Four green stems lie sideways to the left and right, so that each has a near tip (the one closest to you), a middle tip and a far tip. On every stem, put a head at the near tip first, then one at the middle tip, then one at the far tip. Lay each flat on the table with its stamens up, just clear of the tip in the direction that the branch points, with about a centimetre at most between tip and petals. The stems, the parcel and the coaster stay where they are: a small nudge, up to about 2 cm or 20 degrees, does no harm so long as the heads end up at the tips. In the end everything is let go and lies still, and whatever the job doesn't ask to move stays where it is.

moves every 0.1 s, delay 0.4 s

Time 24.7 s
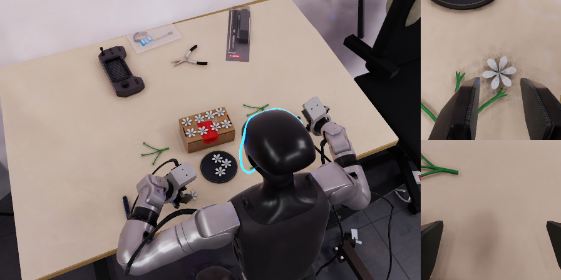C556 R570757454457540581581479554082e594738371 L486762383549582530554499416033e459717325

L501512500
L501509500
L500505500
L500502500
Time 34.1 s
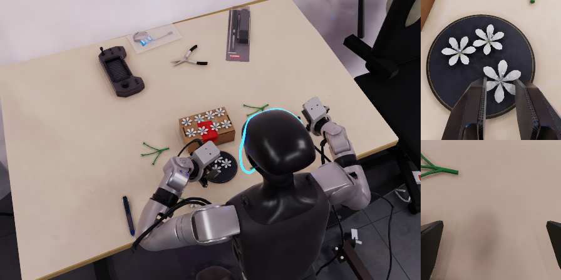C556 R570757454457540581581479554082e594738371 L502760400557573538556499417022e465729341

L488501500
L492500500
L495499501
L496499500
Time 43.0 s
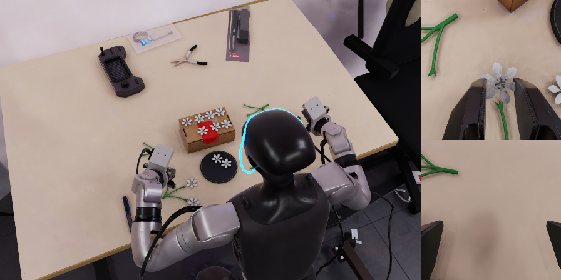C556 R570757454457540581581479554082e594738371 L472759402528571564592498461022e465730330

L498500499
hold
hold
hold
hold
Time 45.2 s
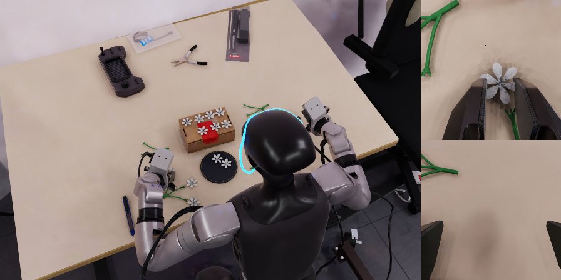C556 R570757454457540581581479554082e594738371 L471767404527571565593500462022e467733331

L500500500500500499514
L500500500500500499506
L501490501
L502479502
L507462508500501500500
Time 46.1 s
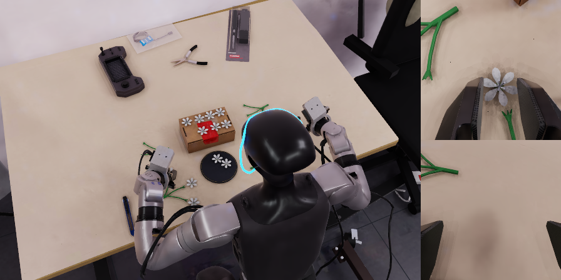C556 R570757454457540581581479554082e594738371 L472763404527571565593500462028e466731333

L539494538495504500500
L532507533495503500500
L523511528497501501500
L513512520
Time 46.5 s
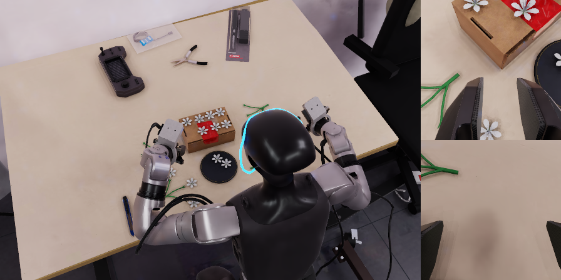C556 R570757454457540581581479554082e594738371 L481745415530569566590501457028e465727347

L509508516
L503504509
L502500505
L500498503
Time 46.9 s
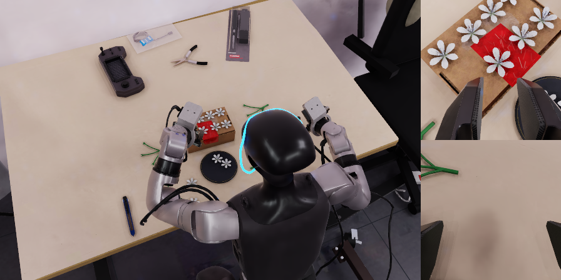C556 R570757454457540581581479554082e594738371 L493746426534571562589497454028e471726361

L500497502
L501497502
L501497502
L500498502
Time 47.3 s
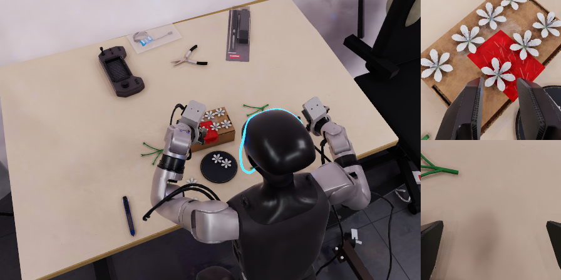C556 R570757454457540581581479554082e594738371 L494748429534571561589498454028e473726363

hold
hold
hold
hold
L502505503500500500506
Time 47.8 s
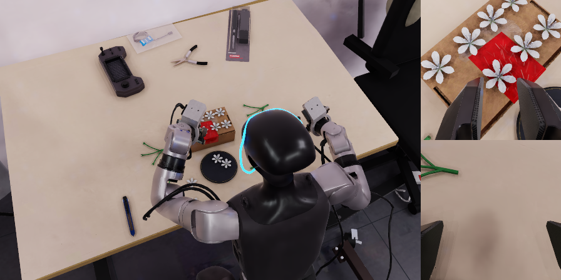C556 R570757454457540581581479554082e594738371 L494747429533571562589499454028e473726364

L503511506500500500506
L503514506
L501515504
L500513501
L500510500
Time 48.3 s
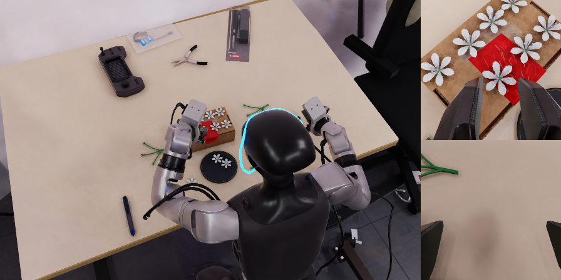C556 R570757454457540581581479554082e594738371 L495748430533571562589499454031e473726364

L500506499
L500504499
L500503498
L500503498
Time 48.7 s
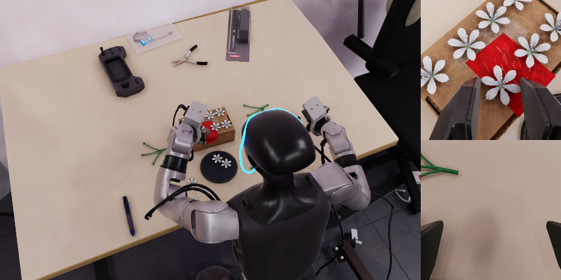C556 R570757454457540581581479554082e594738371 L495752431533571562589499454033e474727364

L500503498
L500502499
hold
hold
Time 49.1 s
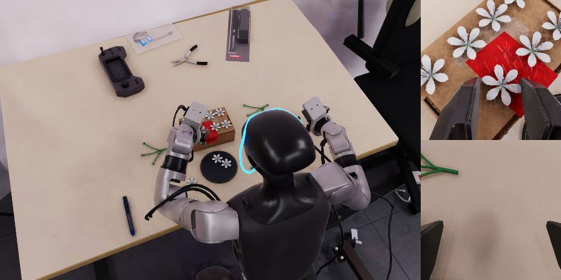C556 R570757454457540581581479554082e594738371 L495752432533571562589499454033e475728364

hold
L501500500499500500480
L501500500500500500480
L500500500500500500488
L500500500500500500492
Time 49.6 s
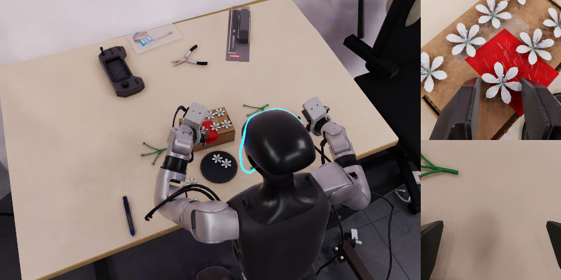C556 R570757454457540581581479554082e594738371 L495753431533571562589499454033e475728363

L494492496500499500492
L489484492500499500492
L472483479500496500490
L459487468500495499490
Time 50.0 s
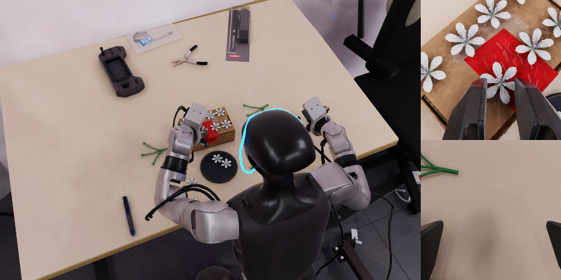C556 R570757454457540581581479554082e594738371 L495753431533571562589499454022e474728363

L448496460501493499490
L447501459502493498490
L447506462503494498490
L445508464504494499490
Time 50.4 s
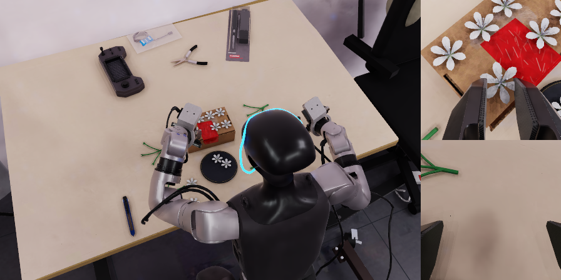C556 R570757454457540581581479554082e594738371 L488750426529572562590500457022e471727359

L453510472504495499490
L459510479504495500490
L471508488503497501490
L477508491502498501490
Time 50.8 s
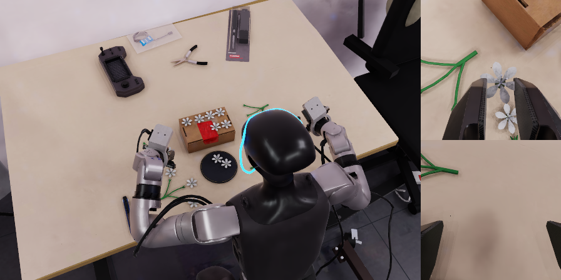C556 R570757454457540581581479554082e594738371 L469754411524573563594499466022e463726342

L487504496
L491501497
L494499498
L495499498
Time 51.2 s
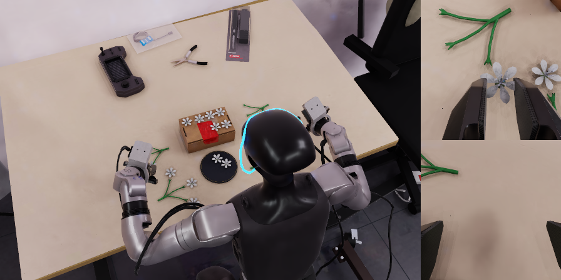C556 R570757454457540581581479554082e594738371 L457759404523571566595498469022e462726333

L495499498
L495499498
L496499498
L497500498
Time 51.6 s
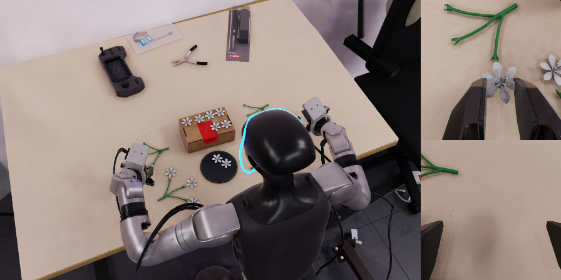C556 R570757454457540581581479554082e594738371 L456760403523571567595498469022e462726332

hold
hold
hold
hold
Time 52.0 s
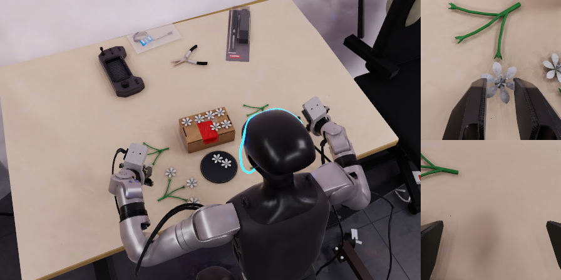C556 R570757454457540581581479554082e594738371 L455759403522571567595499470022e462726332

L501507504
L502514508
L503519508
L503519506
L502514503
L502510503
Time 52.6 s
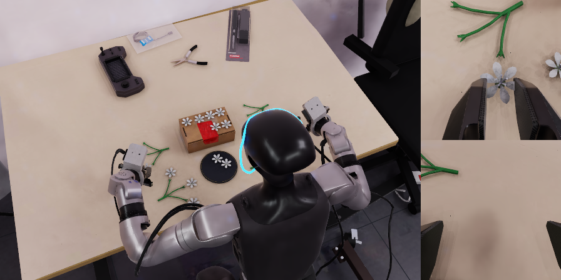C556 R570757454457540581581479554082e594738371 L454760403522571567595499470022e462726332

L502505502
L503503502
L503500503
L503501502
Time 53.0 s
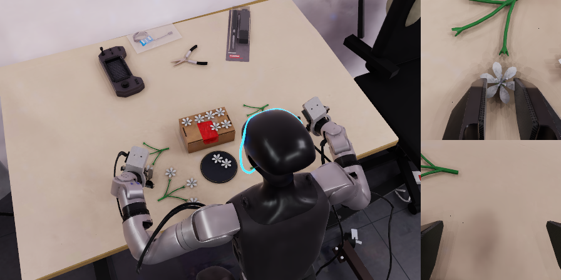C556 R570757454457540581581479554082e594738371 L454766405522571567596498470022e464728334

L504501502
L503500502
L502499501
hold
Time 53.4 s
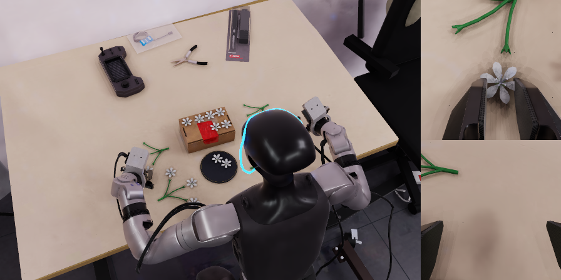C556 R570757454457540581581479554082e594738371 L454767405522571567595499470022e464729334

hold
hold
hold
L500500500500500500514
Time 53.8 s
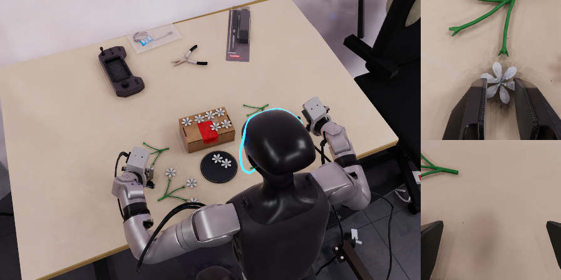C556 R570757454457540581581479554082e594738371 L455767405522571567595499470022e464729335

L500501500500500500506
L501489501
L502478502
L509459512
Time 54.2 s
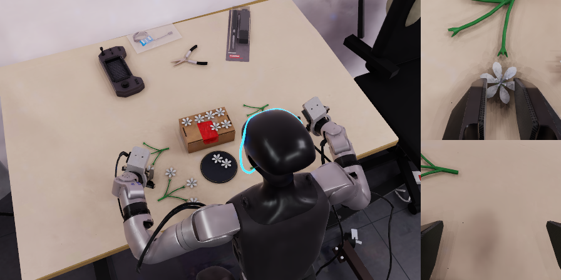C556 R570757454457540581581479554082e594738371 L455767405522571567595499470023e464729335

L516448521502499499500
L530452533503499498500
L538464540503499498500
L544481547502499498500
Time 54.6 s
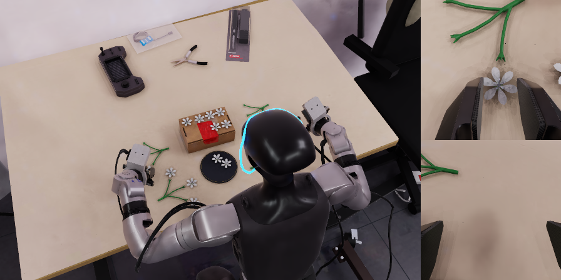C556 R570757454457540581581479554082e594738371 L456762406522571567595499470028e463727336

L545494549500499498500
L537506543499499499500
L527511536
L516512524499499502500
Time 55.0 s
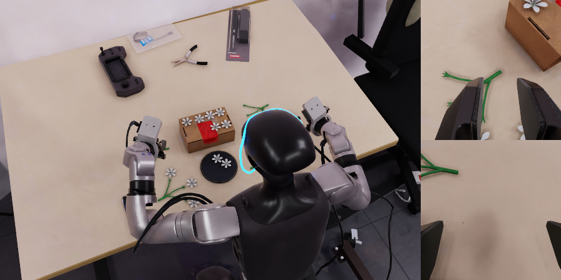C556 R570757454457540581581479554082e594738371 L467745420523566571595500469028e463724347

L512509518
L505505509
L503501505
L501499503
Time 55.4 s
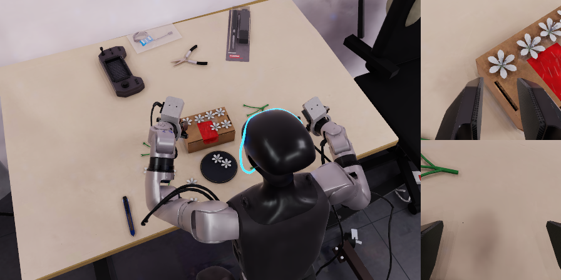C556 R570757454457540581581479554082e594738371 L481745434525565572595497469028e471725362

L501498503
L501498502
L502498502
L501498502
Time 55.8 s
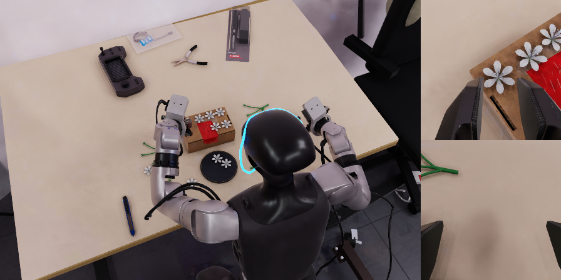C556 R570757454457540581581479554082e594738371 L482747437524566571595498470028e473725364

L501498501
hold
hold
hold
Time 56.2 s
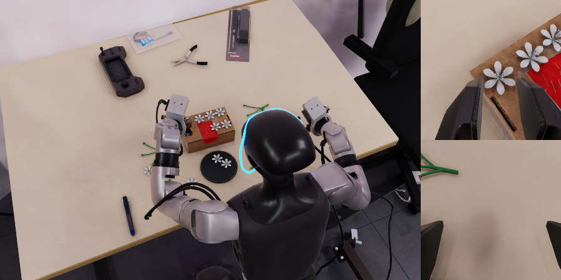C556 R570757454457540581581479554082e594738371 L482747437524566572595498470028e473725365

L501507503500500500506
L501513505500500500506
L501517505
L499517503
L499513501
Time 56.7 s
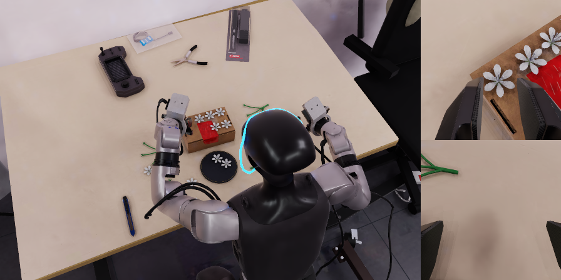C556 R570757454457540581581479554082e594738371 L483747438524565572595499469028e473725365

L499510500
L499507500
L500505499
L500503499
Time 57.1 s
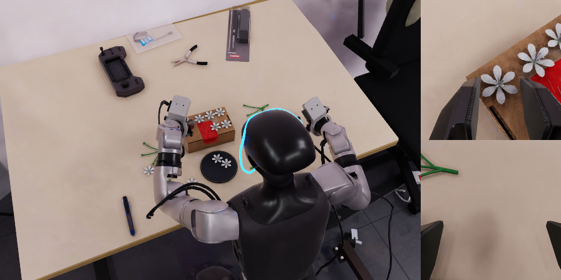C556 R570757454457540581581479554082e594738371 L483751440524565572595499469033e475726365

L500502499
L500502499
hold
hold
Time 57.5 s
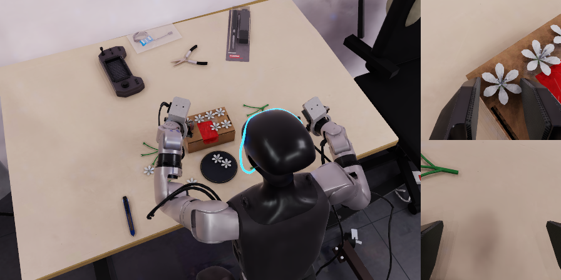C556 R570757454457540581581479554082e594738371 L483753440524565572595499470033e475727365

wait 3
L500500500500500499480
L500501500500500499480
L500500500500500500488
L500500500500499500491
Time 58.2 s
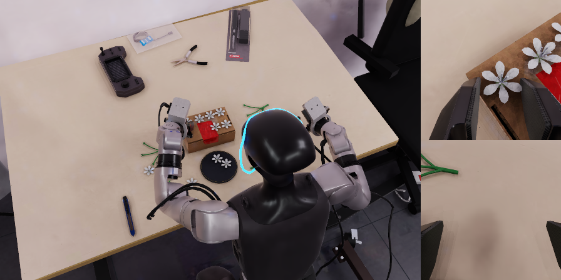C556 R570757454457540581581479554082e594738371 L483753440524565572595499470033e475727365

L495492496500499500491
L490484493500499499491
L472484482500498499490
L459488473500497499490
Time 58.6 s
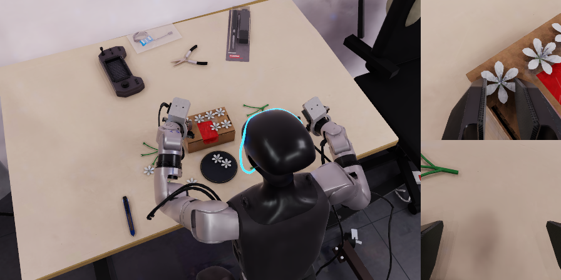C556 R570757454457540581581479554082e594738371 L483753440524565572595499470022e475727364

L447496467501497500490
L445501466502497499490
L444507468503497499490
L443511469503497499490
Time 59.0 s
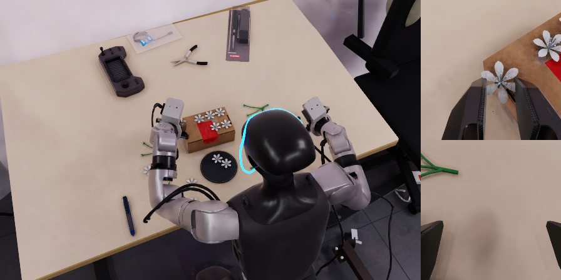C556 R570757454457540581581479554082e594738371 L476750435521566572596499472022e471726361

L451512475503497499490
L458513480503497500490
L470511488
L477510491
